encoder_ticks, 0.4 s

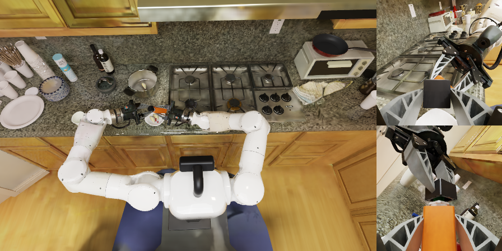R joints 9 -72 -41 -87 48 -37 -23, 487 214 142, 25 97 4, 71 -21 67, 34. L joints 134 11 -119 -84 -77 -17 -62, 472 252 168, 40 -86 -32, -92 -35 -20, 30. Camera -160 18 1092, 49 1 -87, 0 -100 -2
2153,1230,1577,1057,2597,1626,1790,34,3569,2171,689,1087,1173,1860,1341,30

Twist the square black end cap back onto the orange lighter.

2153,1231,1576,1057,2598,1627,1790,20,3591,2190,692,1081,1164,1843,1363,16
